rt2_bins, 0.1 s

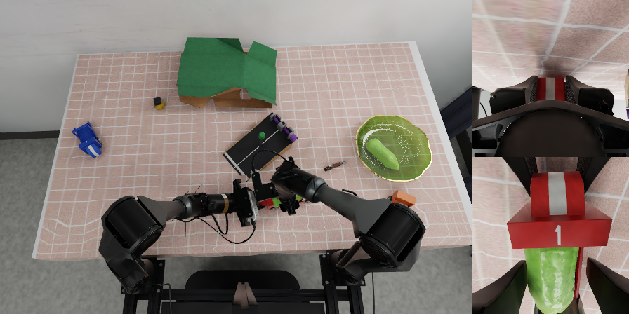R 204 -145 42, 2 -15 -99, 99 16 0, 61. L 192 -63 25, 12 -80 -58, 99 15 0, 32. Camera -6 1 915, 37 0 -93, -4 -100 -2

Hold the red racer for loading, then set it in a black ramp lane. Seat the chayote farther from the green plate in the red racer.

0 130 128 134 131 128 125 97 128 128 128 128 128 128 255
